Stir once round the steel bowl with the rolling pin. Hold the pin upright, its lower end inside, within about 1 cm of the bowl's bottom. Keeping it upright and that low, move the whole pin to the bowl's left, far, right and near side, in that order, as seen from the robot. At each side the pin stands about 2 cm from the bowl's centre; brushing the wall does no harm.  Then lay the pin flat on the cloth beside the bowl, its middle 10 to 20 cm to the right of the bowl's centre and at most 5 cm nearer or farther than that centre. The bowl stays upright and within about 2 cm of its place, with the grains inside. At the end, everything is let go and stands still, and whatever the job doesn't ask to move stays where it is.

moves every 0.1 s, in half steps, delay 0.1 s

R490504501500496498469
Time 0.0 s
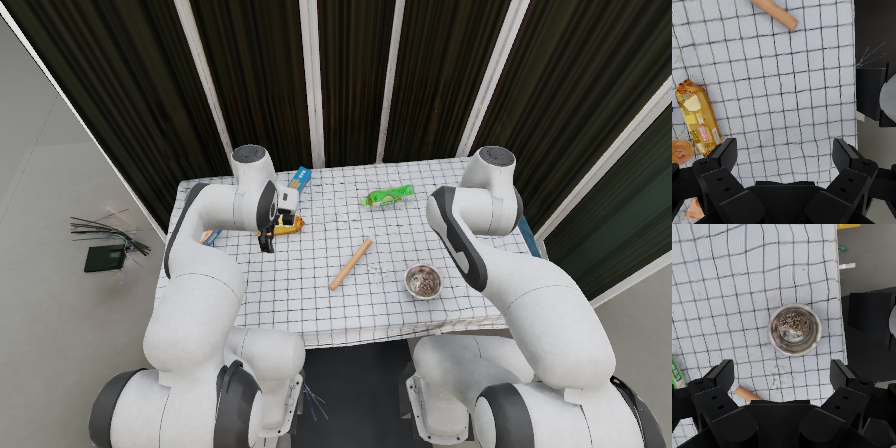C558 R578716377499600503495503400085e573635256 L453719377499600498494498400085e447635260

R482508504498492496469
R459520510499484490472
R444528517499480488481
R457522512501486492491
R463524511501488492500
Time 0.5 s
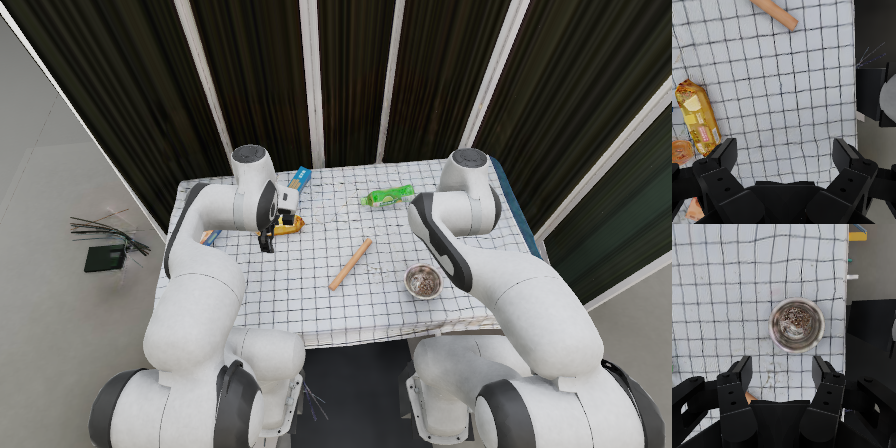C558 R569720379505600502507502400054e573633259 L453719377499600498494498400085e447635260

R461528512501484490500
R445536513501482488500
R445540513501484488500
R455538514503482490500
R448544515503482490500
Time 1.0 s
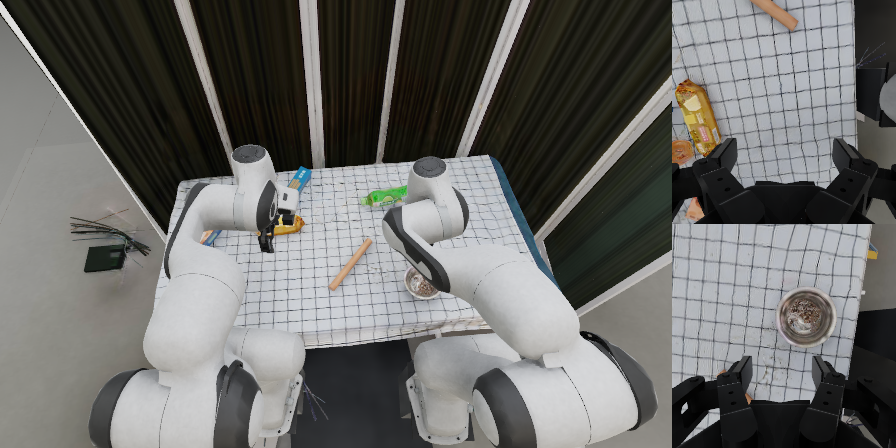C558 R557728381513599505522502403054e572631266 L453719377499600498494498400085e447635260

R444548515503482490500
R446546515503482488500
R446544515503482488500
R448544515503482490500
R448544517505482490500
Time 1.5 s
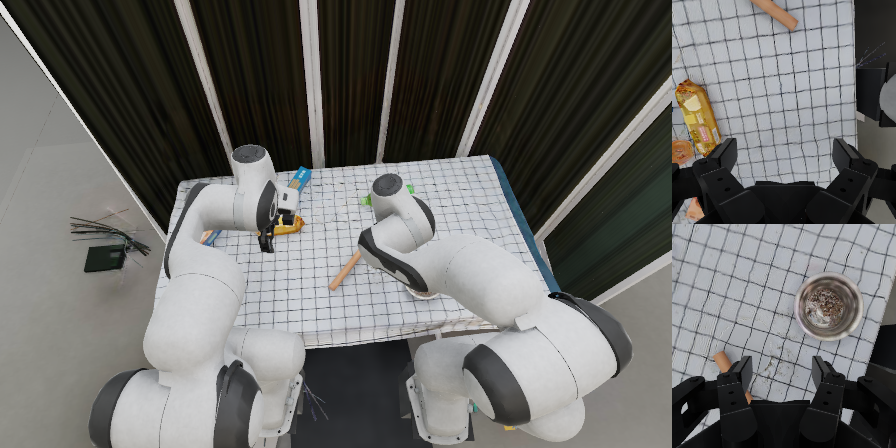C558 R543740384521597510539501408054e569628278 L453719377499600498494498400085e447635260

R448544517505482490500
R444544515505484490500
R446544517505484490500
R448544517507482491500
R446546517507482491500
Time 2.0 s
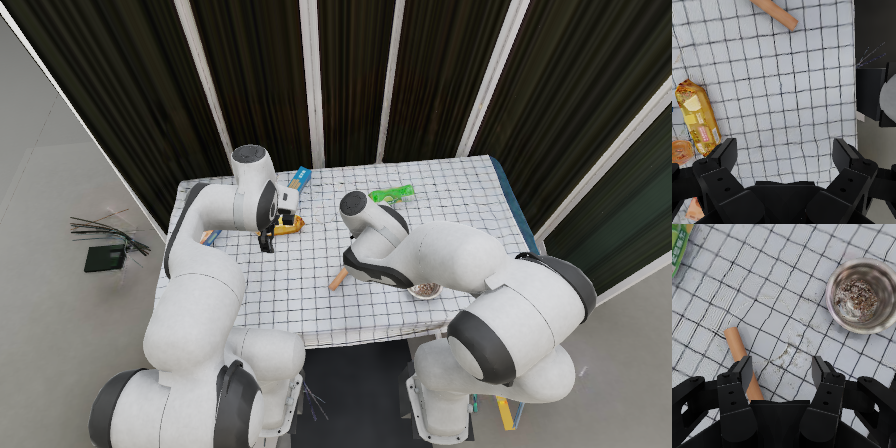C558 R529751388527595518554501416054e564627293 L453719377499600498494498400085e447635260

R446546517507482491500
R448544519505482492500
R454548516507480493500
R465546513509482493500
R469542509509484493500
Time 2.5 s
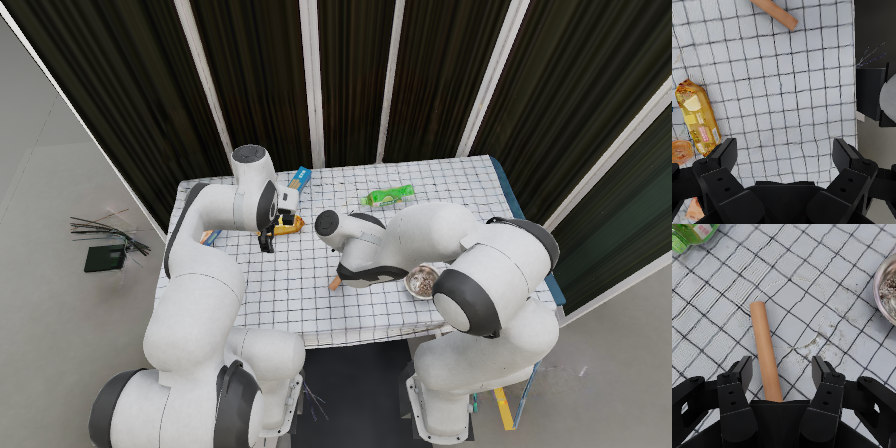C558 R516763391530591528569500427054e561629310 L453719377499600498494498400085e447635260

R481524508504490496500
R489518509504492496500
R495520506504490496500
R494526501504490496500
R494522503502492498500
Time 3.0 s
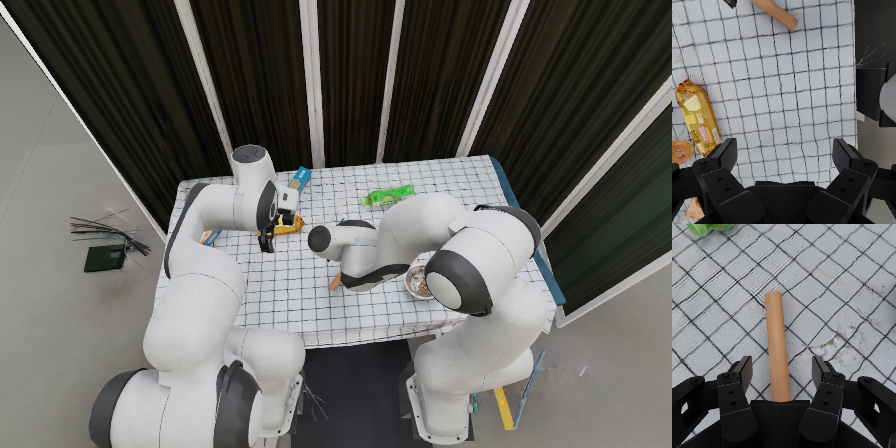C558 R512770392530589535576500435054e559632319 L453719377499600498494498400085e447635260

R495514506504494498500
R494514503504494498500
R496516500502494498500
R500516502502496498500
R500514504502496498500
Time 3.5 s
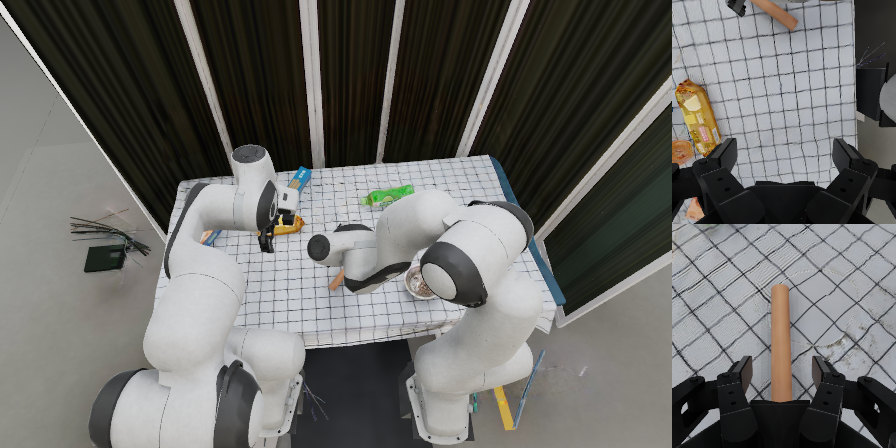C558 R512774392530587539580500439054e558634323 L453719377499600498494498400085e447635260

R498508502
hold
hold
hold
hold
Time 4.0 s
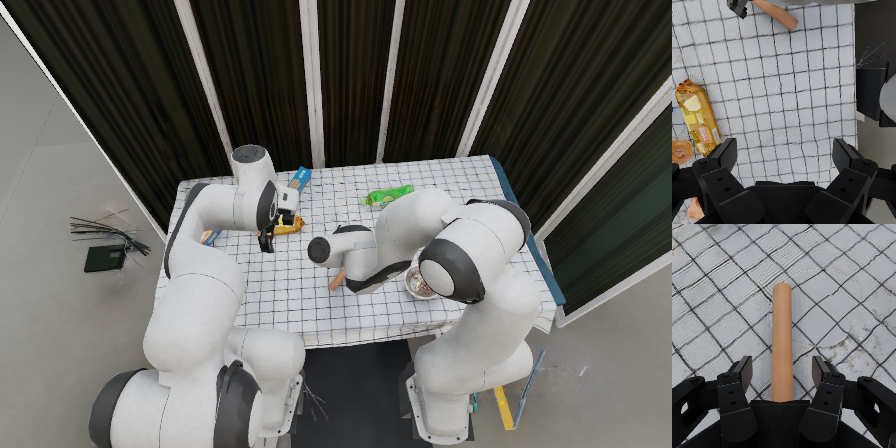C558 R511776392529587540581500441054e558635325 L453719377499600498494498400085e447635260

R500518502
R500534504
R500532504
R499526506
R497516506
R498524500
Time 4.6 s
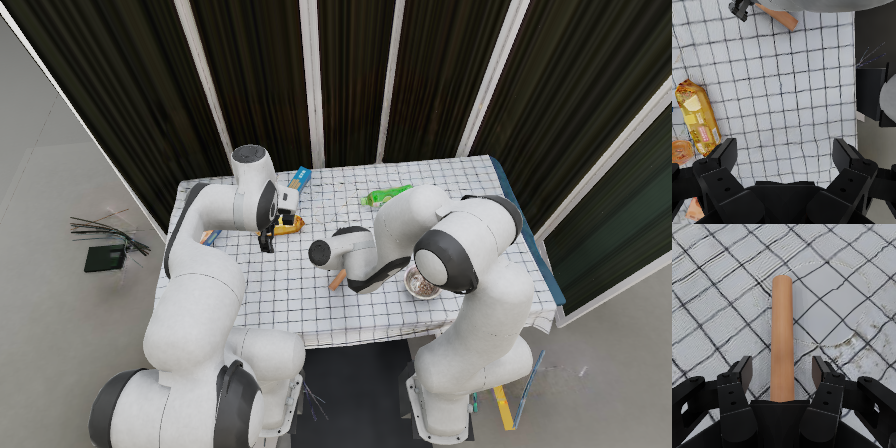C558 R512781393530587540580500441054e557637330 L453719377499600498494498400085e447635260

R498522502
R500514504
R498510504
R498512502500500500488
R498514502500500500488
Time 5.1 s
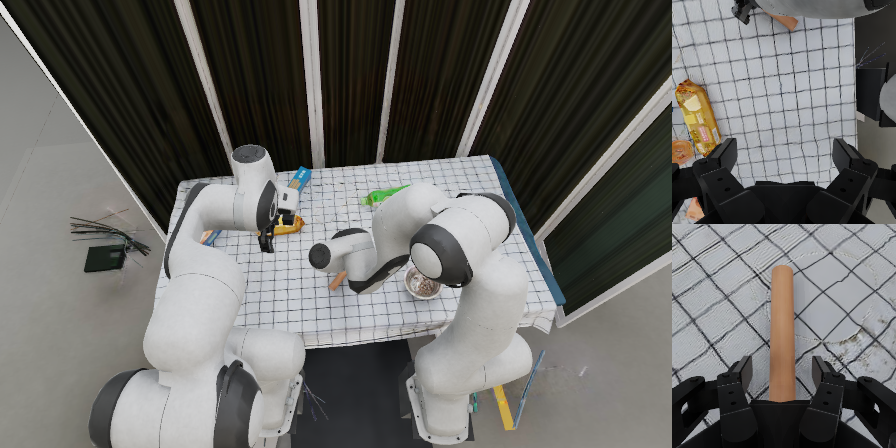C558 R512785393530587540580500441053e556640333 L453719377499600498494498400085e447635260

R500512500500500500491
R500508500500500500460
R498504502500500500460
R498502502500498500460
R500502500500498500467
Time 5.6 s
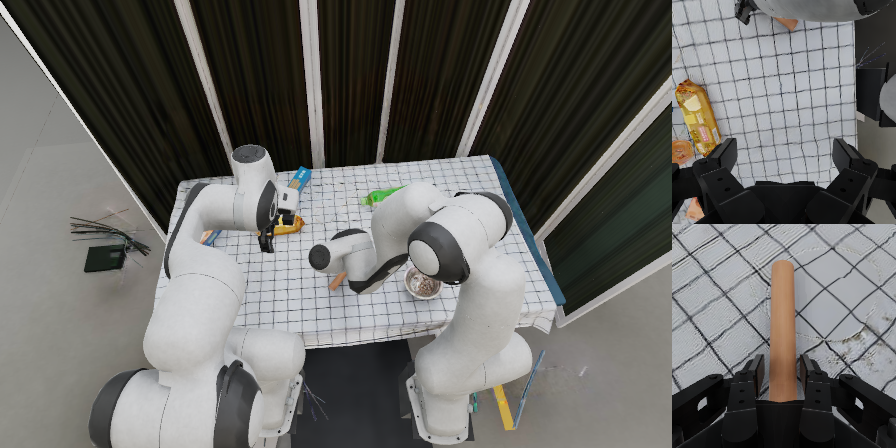C558 R511787393530587540581500441029e556641335 L453719377499600498494498400085e447635260

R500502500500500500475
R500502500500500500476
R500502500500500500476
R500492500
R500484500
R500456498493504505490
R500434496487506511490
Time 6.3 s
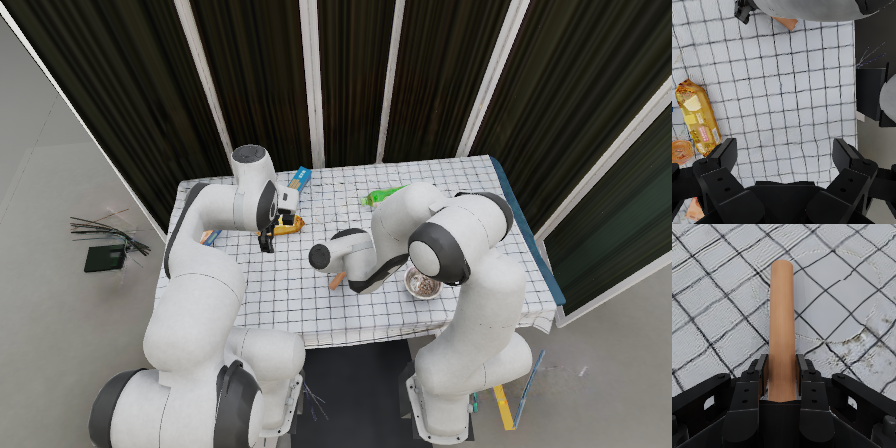C558 R511786393529587539580500440025e556639332 L453719377499600498494498400085e447635260

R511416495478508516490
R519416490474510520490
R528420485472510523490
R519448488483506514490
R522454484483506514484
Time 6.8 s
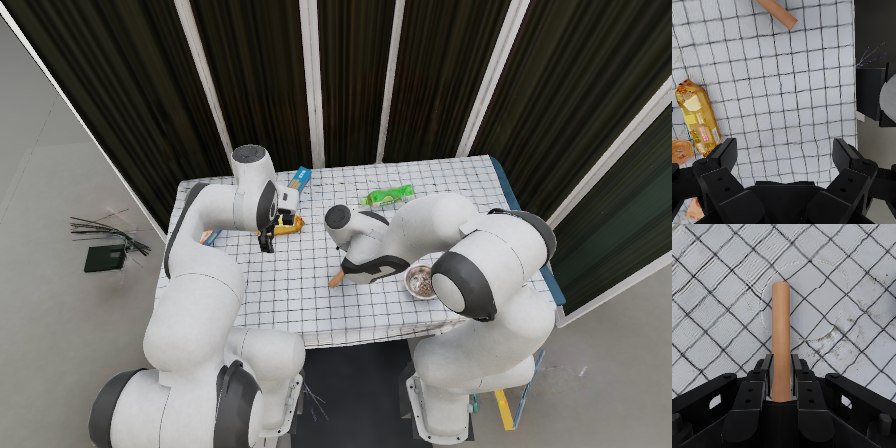C558 R515768393519596522575501434017e562631315 L453719377499600498494498400085e447635260

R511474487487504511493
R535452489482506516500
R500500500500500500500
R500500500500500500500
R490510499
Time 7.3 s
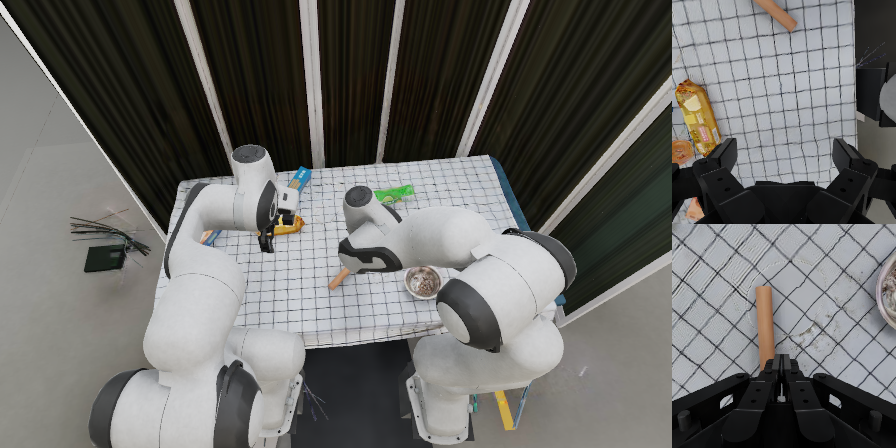C558 R519760391511599512572500431002e563628303 L453719377499600498494498400085e447635260

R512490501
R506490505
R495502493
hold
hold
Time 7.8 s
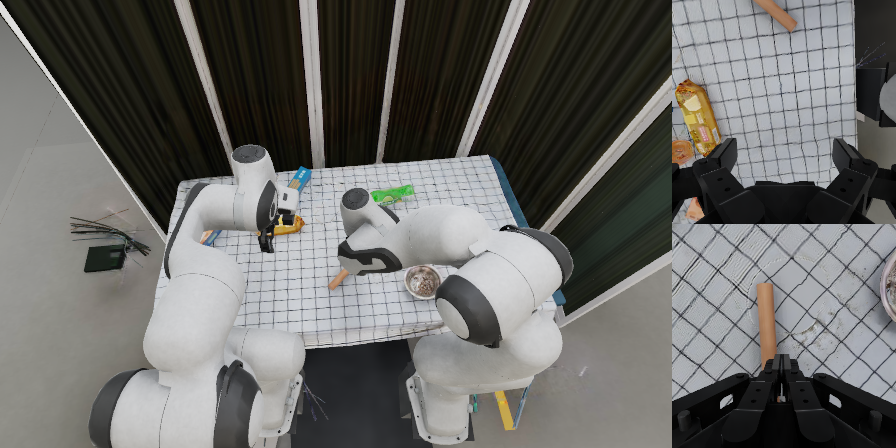C558 R519760391511599511572500430002e562628305 L453719377499600498494498400085e447635260

hold
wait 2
R492510501509498491540
R486520505518496484540
R473546506524496478540
R471562511524496480540
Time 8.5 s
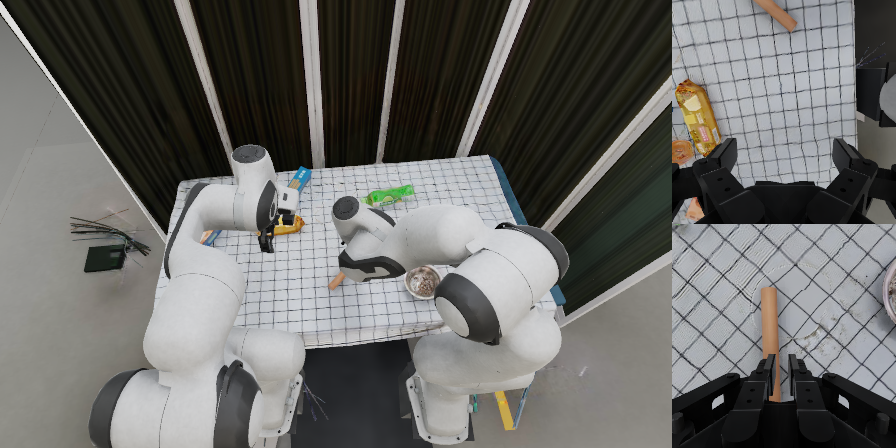C558 R517762391518596520573500432018e562629307 L453719377499600498494498400085e447635260

R481546512515498485532
R489542511513498487523
R497538510517498486515
R492554503517498488506
R492542503511498493500
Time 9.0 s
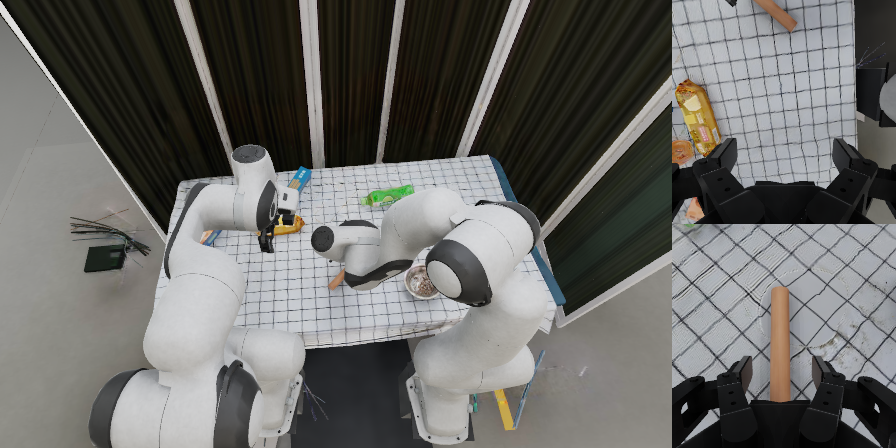C558 R514775392530589534575499434054e561634323 L453719377499600498494498400085e447635260

R499522512506498497500
R499520506
R500528498502500498500
R500524504
R499516506
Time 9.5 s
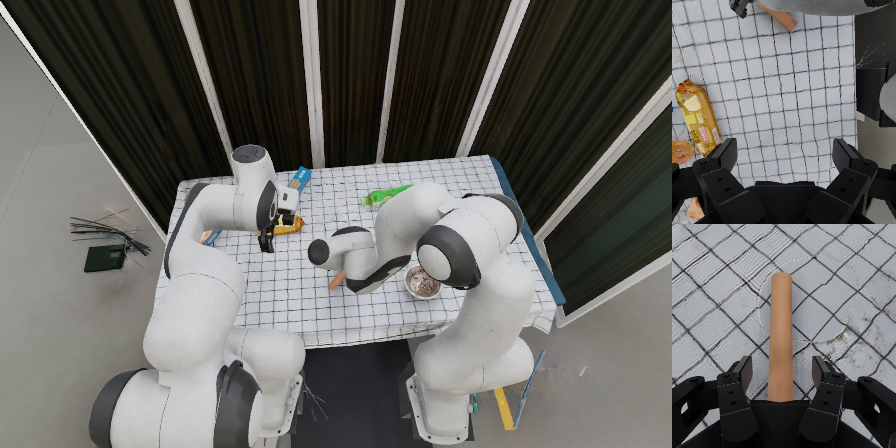C558 R513782392532587537576500435054e559638332 L453719377499600498494498400085e447635260

R498510504
R500512502502500498488
R500514502502500498488
R500516502502500500491
R498510504500500500460
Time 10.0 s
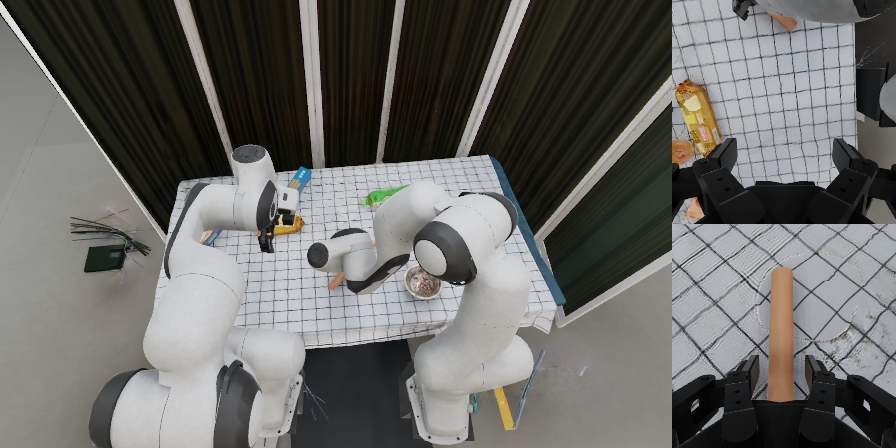C558 R513785392533586538576500435042e558640334 L453719377499600498494498400085e447635260

R500504504502500500460
R498502502502500500461
R500502500500500500471
R500504500500500500476
R500502500500500500476
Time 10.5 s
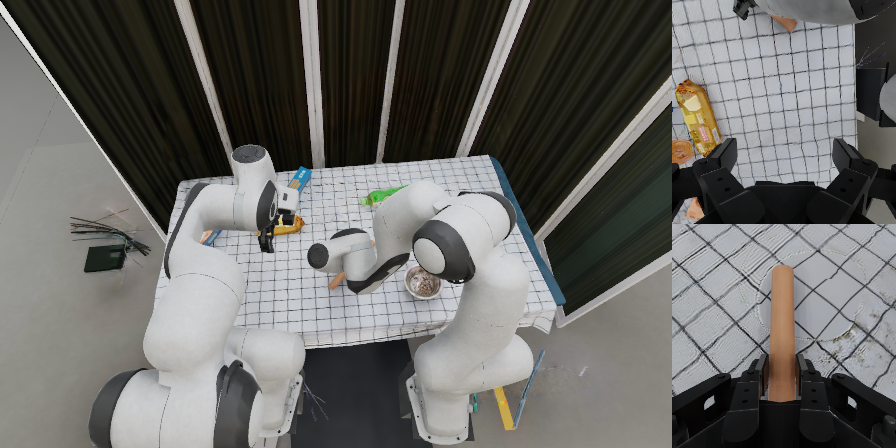C558 R513786393533586538576500435024e558640334 L453719377499600498494498400085e447635260

R500502500500500500476
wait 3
R500494500
R500484500
R502458500493502505490
R502436498489504511490
R510420497480508518490
R517420490474510522490
R526422484474510524490
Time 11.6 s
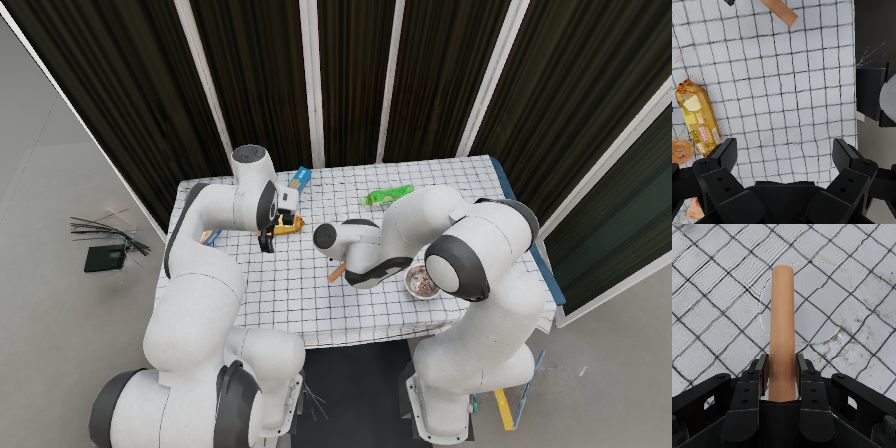C558 R514773393526593528573501431024e561634323 L453719377499600498494498400085e447635260

R519450488485504515490
R522456484485504513490
R511476489487504511490
R535452491484506519490
R548448480480508522490
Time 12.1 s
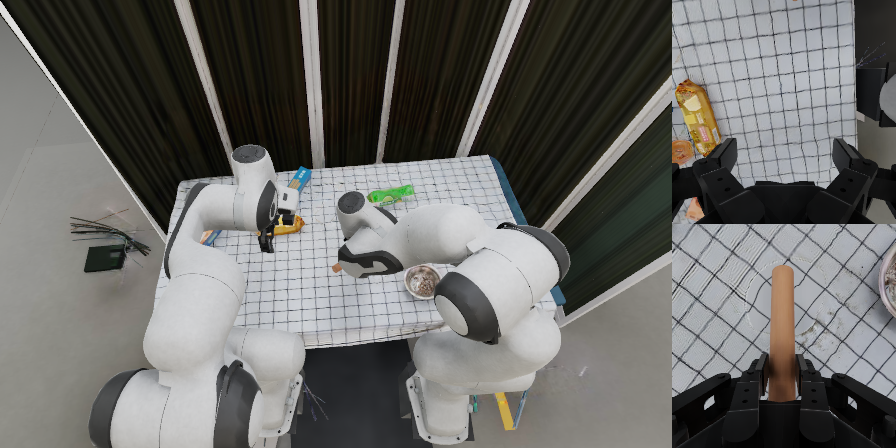C558 R520761391513598512568500427024e562628304 L453719377499600498494498400085e447635260

R561446472475508530490
R562450478477508528490
R556470477477510530490
R558478477477510530490
R558486479479508530490
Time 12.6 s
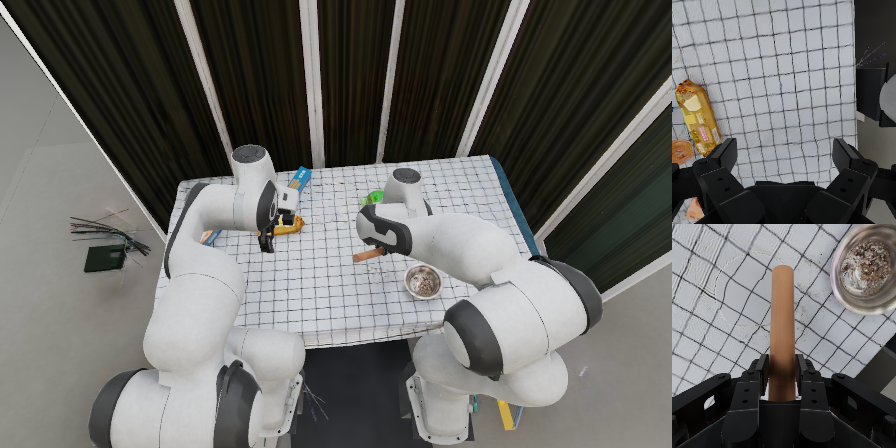C558 R535750385489599492561500421024e565627291 L453719377499600498494498400085e447635260

R558490477479508528490
R558496479479510530490
R558496481479510530490
R560496484481508532490
R558496483483508533490
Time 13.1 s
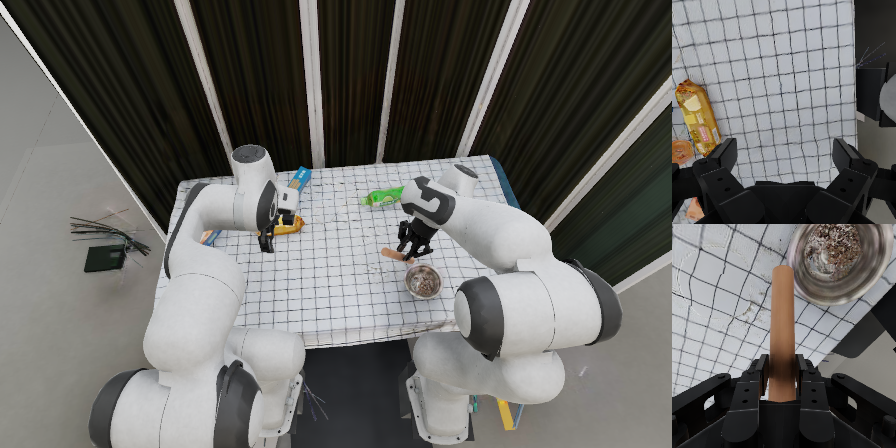C558 R551749379461589476553500415024e571627294 L453719377499600498494498400085e447635260

R558496483483510533490
R554496485485508529490
R533496491490504519490
R525496494491504515490
R521494492490504517490
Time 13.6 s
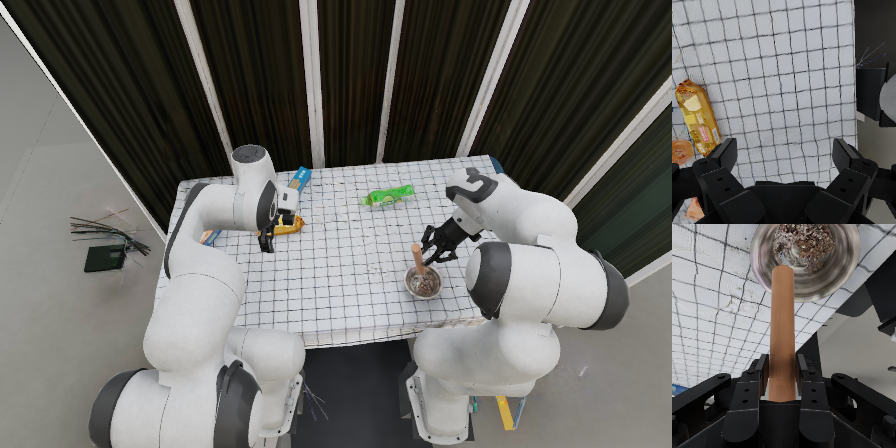C558 R564748375440574469546500411024e577627304 L453719377499600498494498400085e447635260

R529496493492506519490
R524498496495504514490
R510496497495502514490
R506494497493502513490
R514496497493506515490
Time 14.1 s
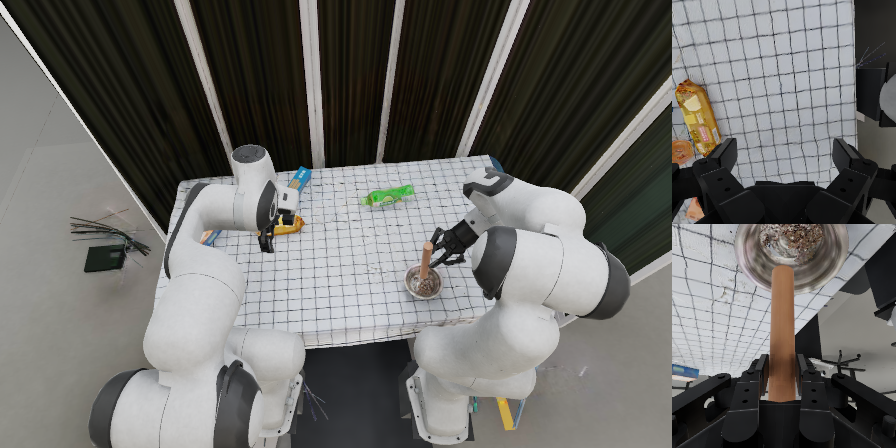C558 R569748373430563467543500410024e581629310 L453719377499600498494498400085e447635260

R516496498495504516490
R508496499497502512490
R506496501495502510490
R506496499495504512490
R506496499497502510490
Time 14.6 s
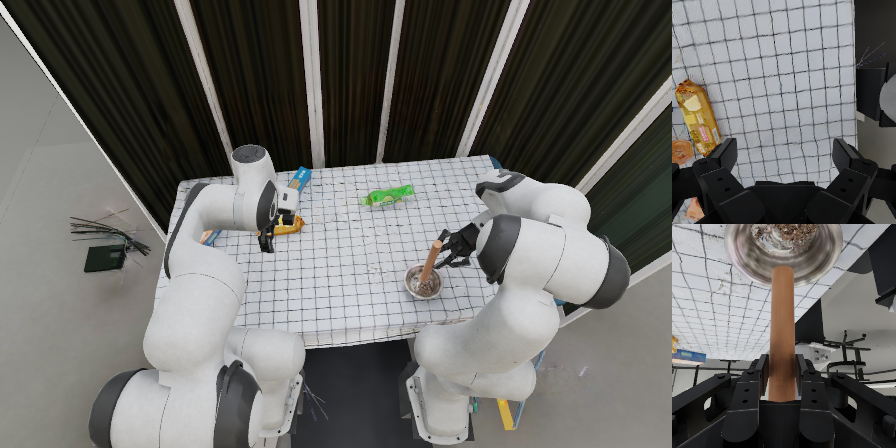C558 R572748373422553466539500408024e584631316 L453719377499600498494498400085e447635260

R504498500
R498496502
R496494502
hold
hold
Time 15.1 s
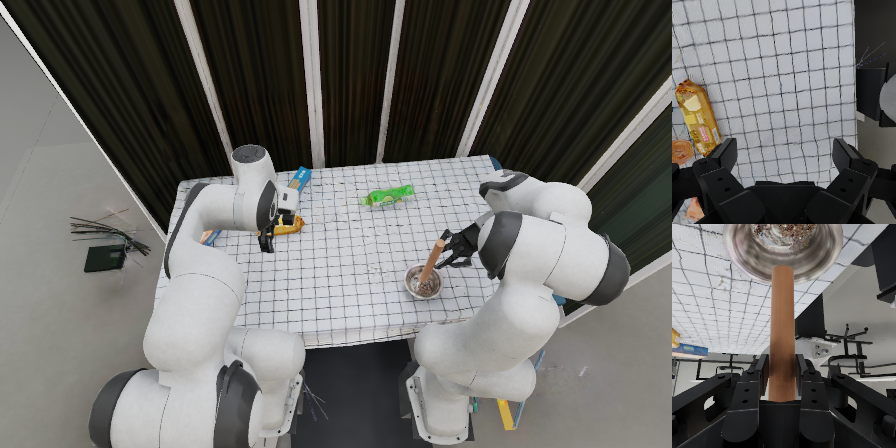C558 R573748373420551467539500408024e586632318 L453719377499600498494498400085e447635260

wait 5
R502514500
R504526500
R506546503
R506554505
R505548507
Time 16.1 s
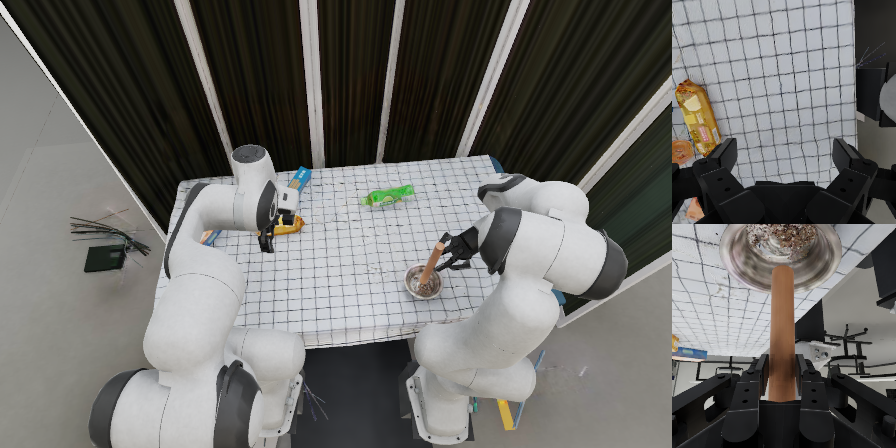C558 R574753373420550466539500408024e587633321 L453719377499600498494498400085e447635260

R504540504
R502526502
R500522498
R495512491
R489506487
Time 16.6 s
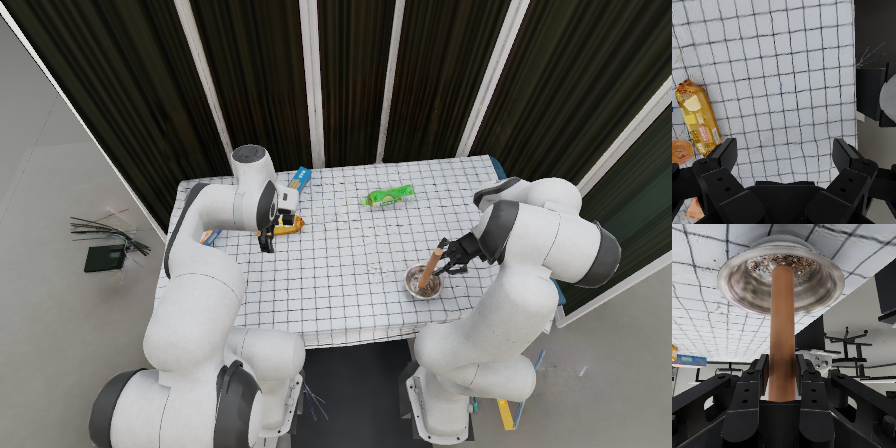C558 R574761373420550466539500408024e589636327 L453719377499600498494498400085e447635260

R479502488
R474502494
R477504506
R485504515
R496502522
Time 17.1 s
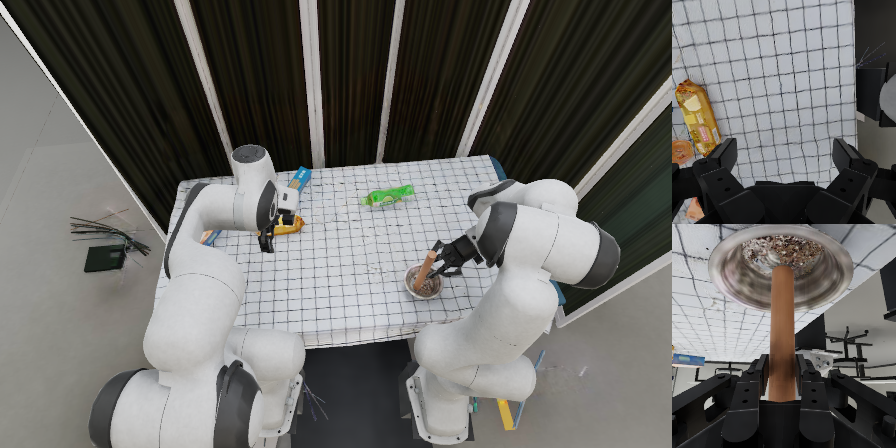C558 R569761371420550466539500408024e588635326 L453719377499600498494498400085e447635260

R500502522
R504502520
R508502521
R512502517
R517502514
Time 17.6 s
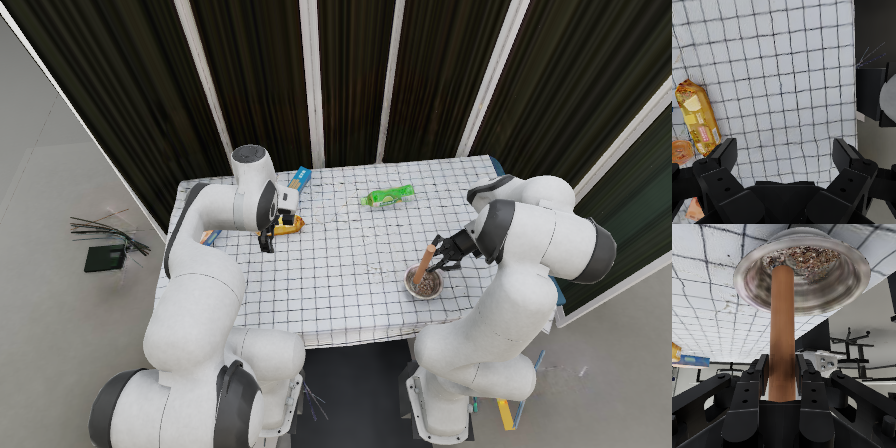C558 R570761377420551467539501408024e588637329 L453719377499600498494498400085e447635260

R519502508
R522500506
R522500500
R522502496
R521502490
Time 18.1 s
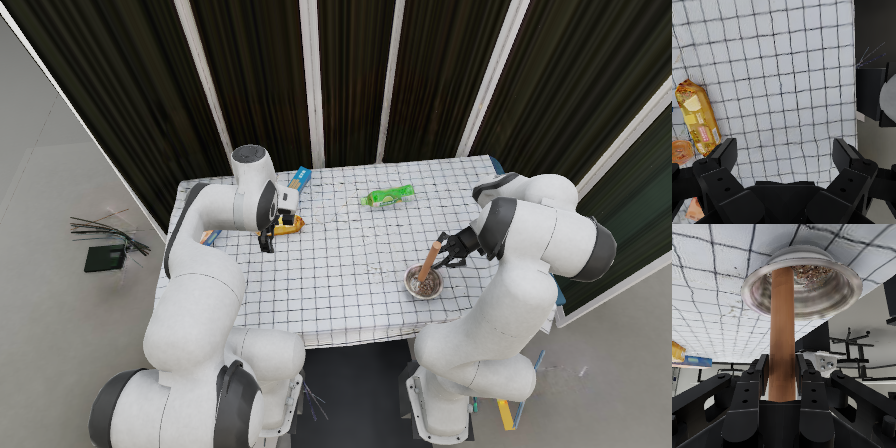C558 R575761379420551467539500408024e590638330 L453719377499600498494498400085e447635260

R519502488
R515502485
R514502481
R508502479
R504500476
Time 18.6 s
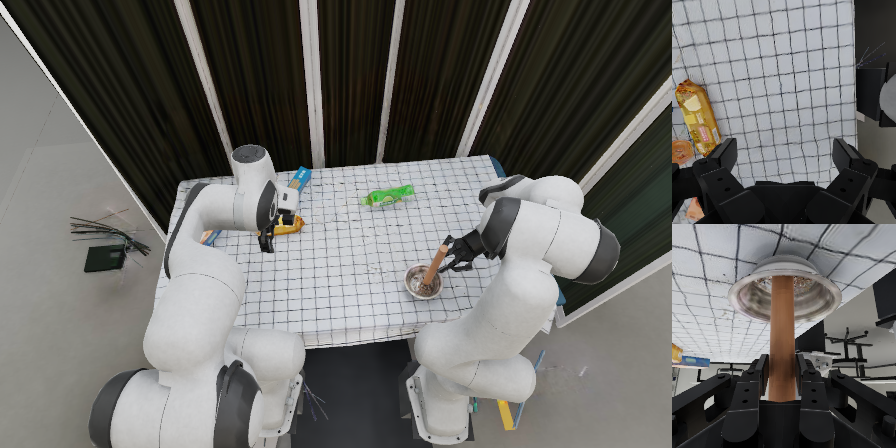C558 R579762375420550467539500408024e591638330 L453719377499600498494498400085e447635260

R500500478
R496502478
R492504479
R488502481
R485502485
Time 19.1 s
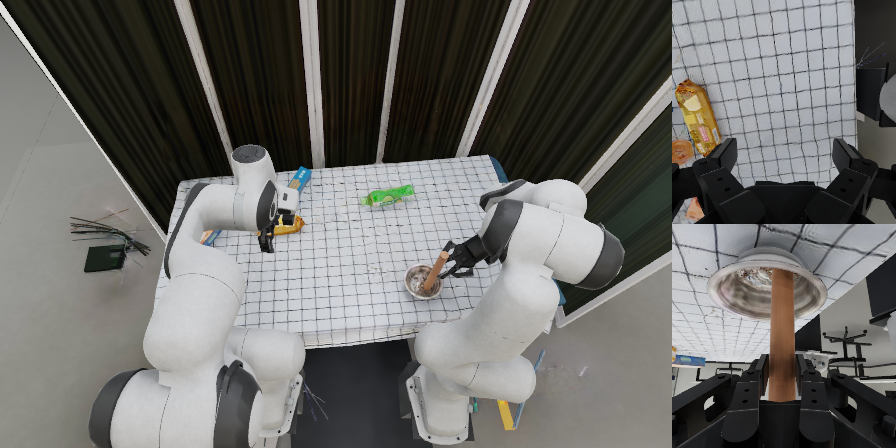C558 R578761370420550466539500408024e591636327 L453719377499600498494498400085e447635260

R481502488
R478502494
R476502498
R478502504
R479502508
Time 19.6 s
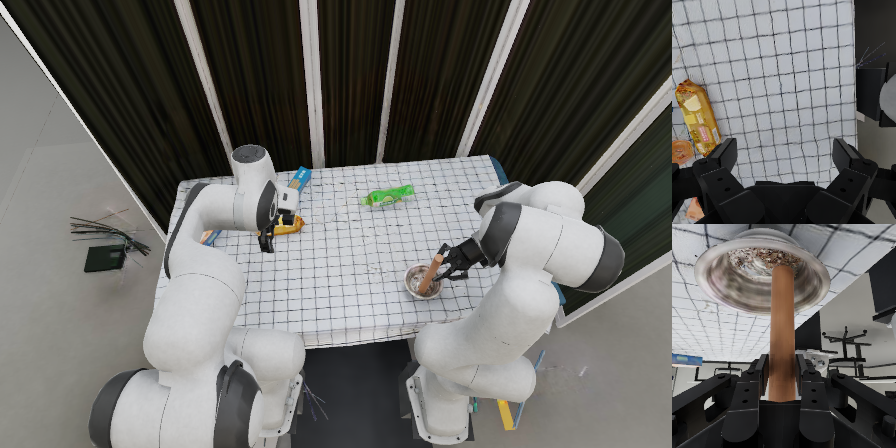C558 R573761368420550466539500408024e589635325 L453719377499600498494498400085e447635260

R487502505
R491502507
R491502509
R489502511
R491504511
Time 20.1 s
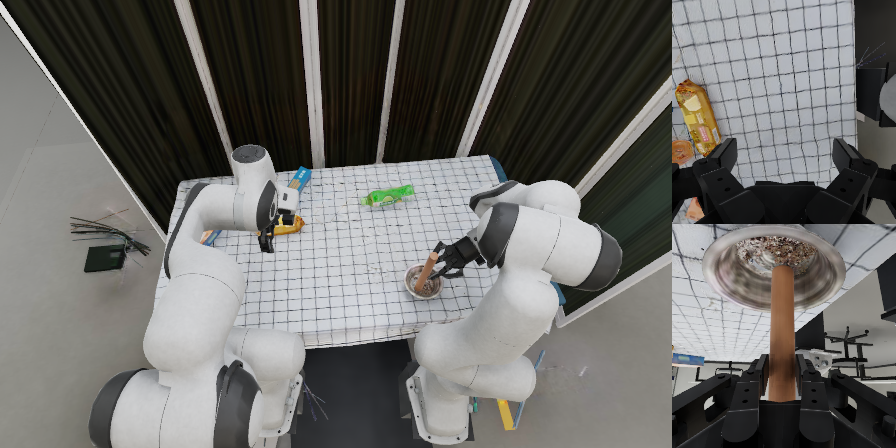C558 R570761370420550466539500408024e588635325 L453719377499600498494498400085e447635260

R495504514
R497504516
R497502510
R498502504
hold
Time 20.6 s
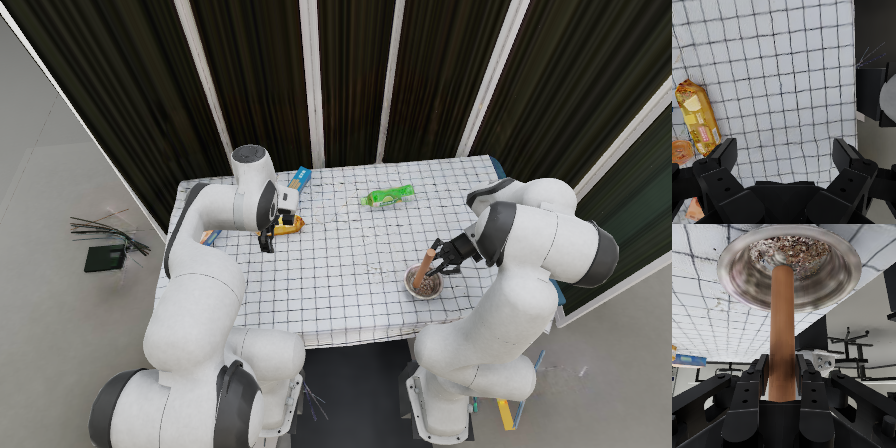C558 R569761373421551466539500408024e588635326 L453719377499600498494498400085e447635260

hold
R500486500
R500468500
R500442500
R502430498500502498490
R502446496503506490490
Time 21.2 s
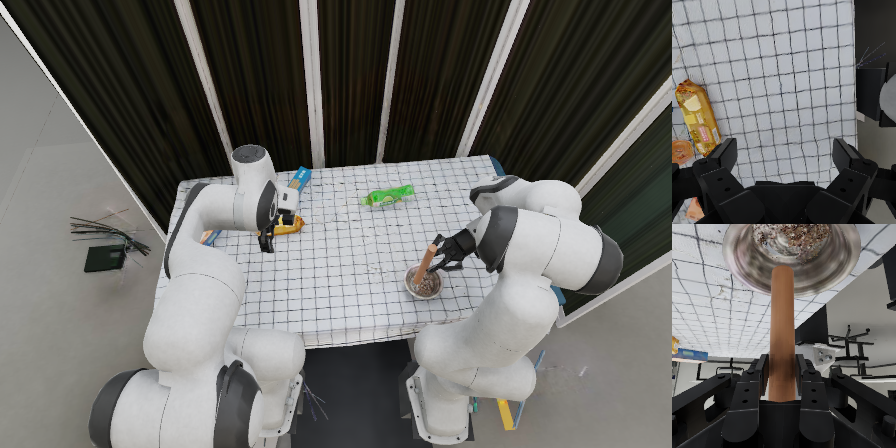C558 R569753373420550467539501408024e586633321 L453719377499600498494498400085e447635260

R506466497506510482490
R508490497508516475490
R510498499511520471490
R516504500509522469490
R520504498507520469490
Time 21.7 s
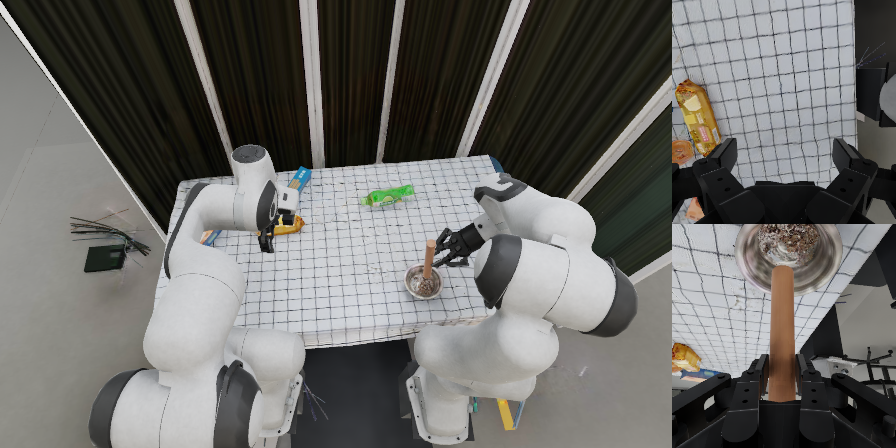C558 R572747374428567481526500403024e579627303 L453719377499600498494498400085e447635260

R528506501507520469490
R532504503505520468490
R538504502503520466490
R544502502503520466490
R546504502501520466490
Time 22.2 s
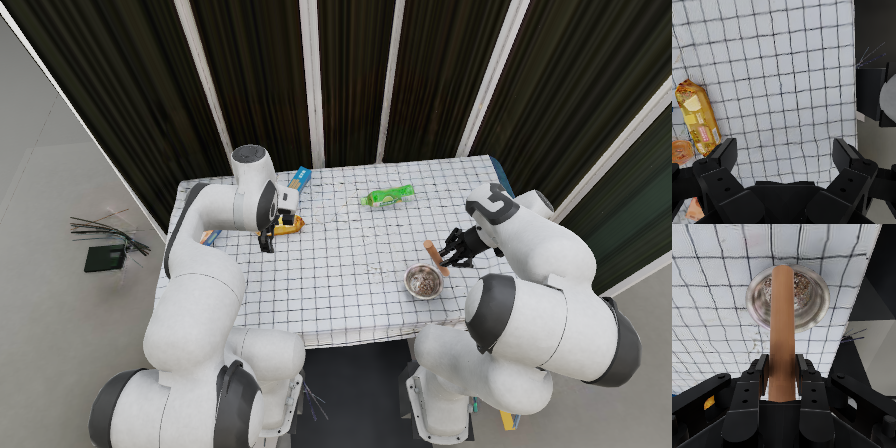C558 R580747375448586497507500400024e572627286 L453719377499600498494498400085e447635260

R546504500501520468490
R546504504499520468490
R548502502497522468490
R548502502495520467490
R548502504495520467490
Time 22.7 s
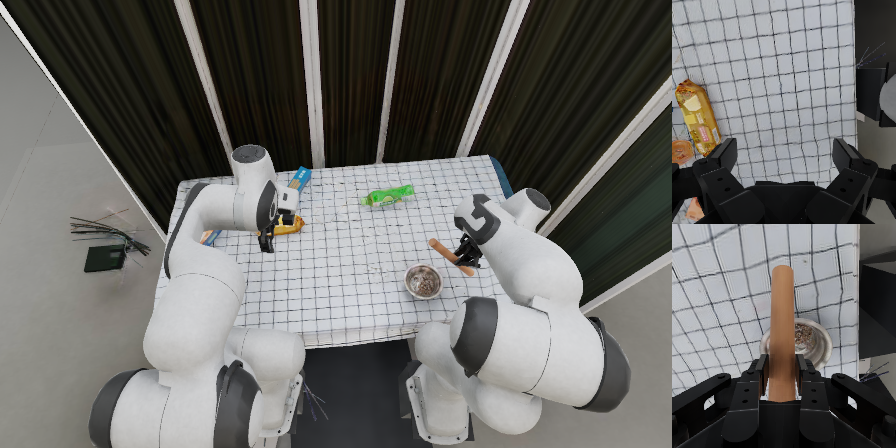C558 R593748376475597503487500401024e566628280 L453719377499600498494498400085e447635260

R548506504493520467490
R550510503493520467490
R546520502491520467490
R544528504491520467490
R536542503489520469490
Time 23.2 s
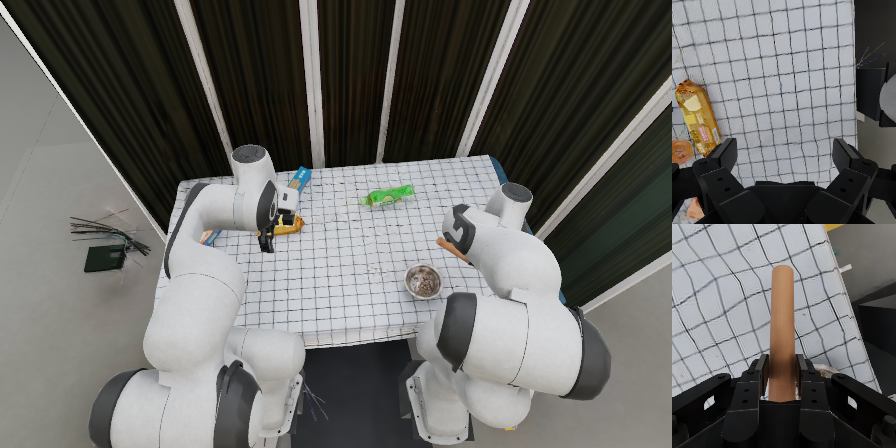C558 R605750376504600499468500405024e562628284 L453719377499600498494498400085e447635260

R534548505489520469490
R530560505487520471490
R525566508485520470490
R513542507492512483490
R509542509492510483490
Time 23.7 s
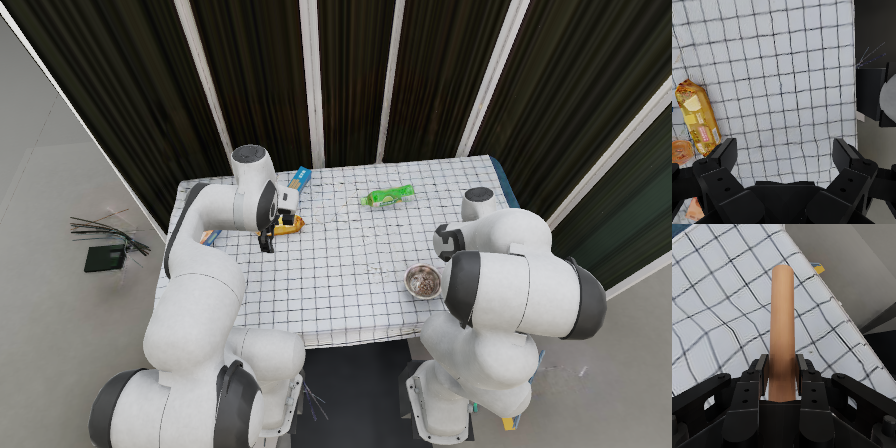C558 R612764376527595484451499413024e568627302 L453719377499600498494498400085e447635260

R512548501490514479490
R506554503490510481490
R503550508493508491490
R510530505493508489490
R500536502493506489490
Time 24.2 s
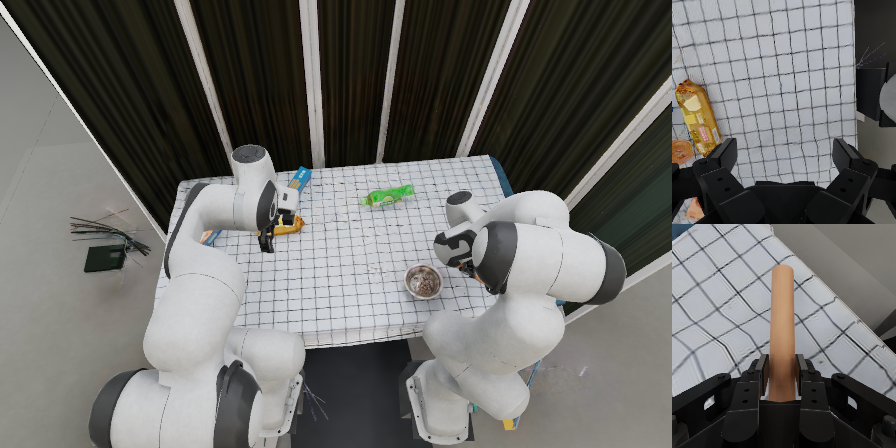C558 R614775376537589473442500418024e583630315 L453719377499600498494498400085e447635260

R498534504497504494490
R504522502
R502516504
R498518504
R500518502
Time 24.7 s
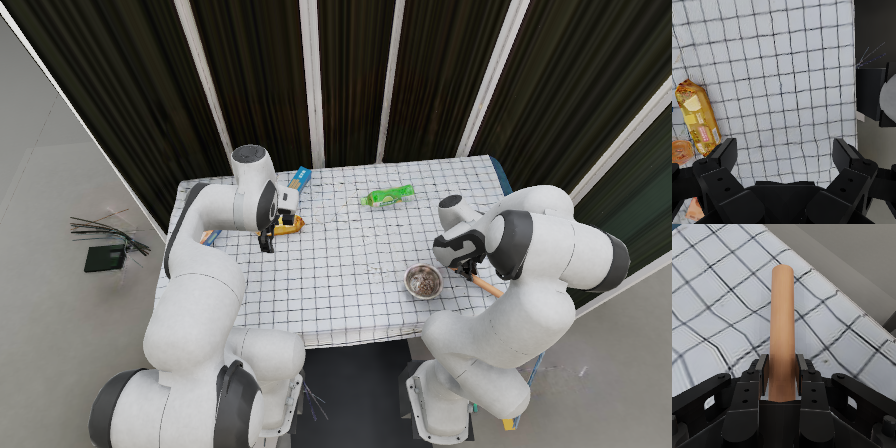C558 R614782377540587470440500420024e591634322 L453719377499600498494498400085e447635260

R502516502498500498490
R498510502
R498512504
R500512502
R502510502
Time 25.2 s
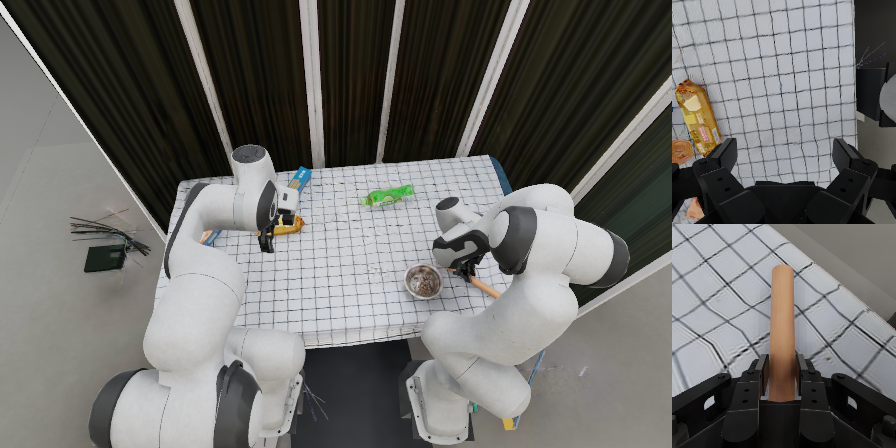C558 R614785377541586469439500420024e593636325 L453719377499600498494498400085e447635260

R498506502
R498502504
hold
hold
hold
hold
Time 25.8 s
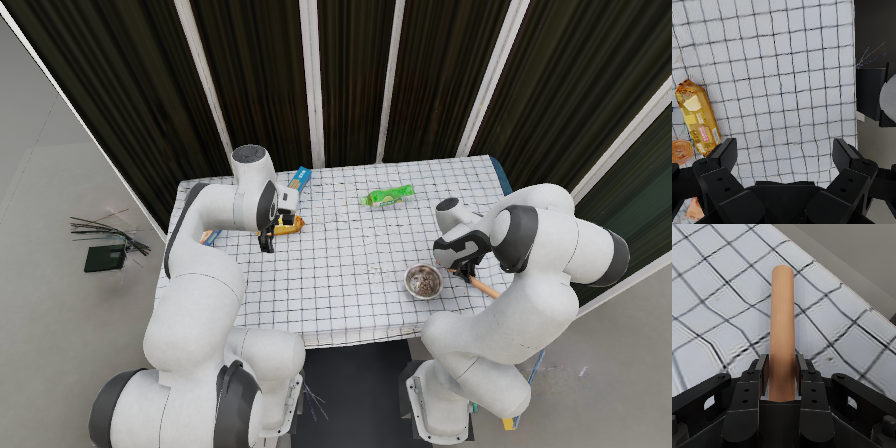C558 R614786377541586469440500420024e594637326 L453719377499600498494498400085e447635260

R498500500502498502530
R498500500502500502530
R500500500500500502530
R502496498498500500522
R500496500500500500513
